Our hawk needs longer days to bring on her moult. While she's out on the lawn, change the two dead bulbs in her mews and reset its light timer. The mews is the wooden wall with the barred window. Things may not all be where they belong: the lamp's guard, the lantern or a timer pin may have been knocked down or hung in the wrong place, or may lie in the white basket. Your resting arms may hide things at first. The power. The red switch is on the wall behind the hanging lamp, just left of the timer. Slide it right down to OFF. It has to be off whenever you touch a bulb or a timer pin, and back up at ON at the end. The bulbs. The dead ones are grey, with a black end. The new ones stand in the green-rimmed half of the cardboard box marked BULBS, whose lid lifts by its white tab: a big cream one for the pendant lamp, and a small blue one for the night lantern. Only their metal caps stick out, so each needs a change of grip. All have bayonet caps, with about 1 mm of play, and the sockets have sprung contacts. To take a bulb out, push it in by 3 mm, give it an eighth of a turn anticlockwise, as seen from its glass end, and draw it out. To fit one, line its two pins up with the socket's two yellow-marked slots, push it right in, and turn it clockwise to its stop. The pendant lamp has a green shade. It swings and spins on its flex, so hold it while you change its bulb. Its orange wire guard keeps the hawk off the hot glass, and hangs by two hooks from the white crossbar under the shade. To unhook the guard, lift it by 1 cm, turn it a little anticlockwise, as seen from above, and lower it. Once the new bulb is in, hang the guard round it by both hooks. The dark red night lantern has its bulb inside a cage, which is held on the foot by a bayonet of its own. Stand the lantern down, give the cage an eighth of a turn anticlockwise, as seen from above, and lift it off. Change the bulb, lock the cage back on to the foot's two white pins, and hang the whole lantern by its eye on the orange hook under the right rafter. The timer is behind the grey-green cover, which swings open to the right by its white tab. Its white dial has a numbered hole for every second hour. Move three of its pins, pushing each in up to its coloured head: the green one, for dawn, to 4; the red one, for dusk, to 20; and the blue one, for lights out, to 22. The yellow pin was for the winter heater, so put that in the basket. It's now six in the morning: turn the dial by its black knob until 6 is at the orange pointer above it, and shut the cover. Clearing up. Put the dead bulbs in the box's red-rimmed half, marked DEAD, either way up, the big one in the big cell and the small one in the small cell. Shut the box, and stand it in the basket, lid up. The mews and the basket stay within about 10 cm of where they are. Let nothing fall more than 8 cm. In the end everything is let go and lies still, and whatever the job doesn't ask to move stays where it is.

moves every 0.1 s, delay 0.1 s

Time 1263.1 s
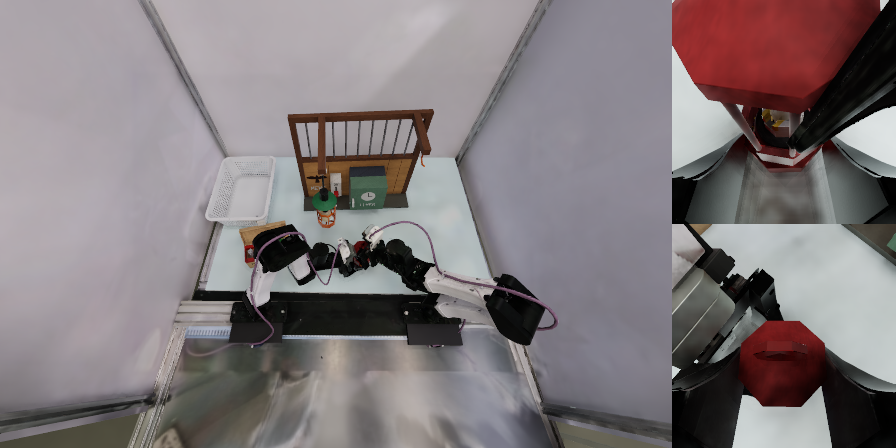C559 R515710349431535563567499574057 L518732347595522523524500403063

L498503500
L498503500
L498503500
L498503500
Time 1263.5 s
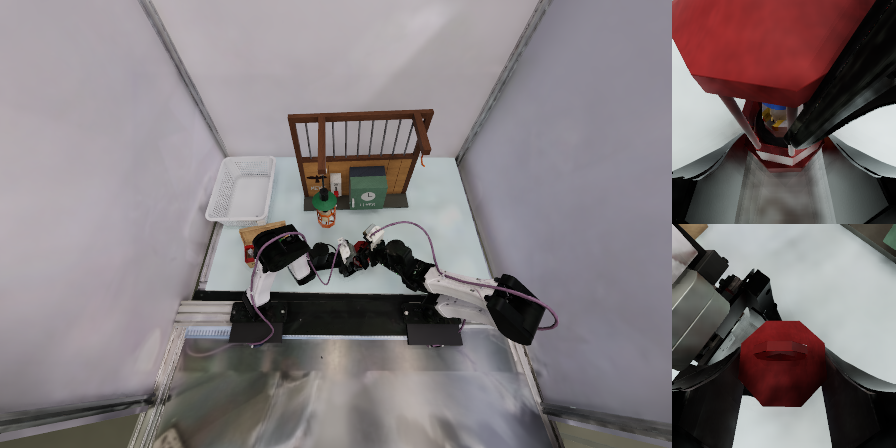C559 R515710349432535565569500572057 L518732347595522523524500403063

L498503500
L498503499
L498503500
R499501499500491499490 L498503500
R498501498500483499490 L498503500
R498501497500483499516 L498503500
R496500495501486499516 L498503500
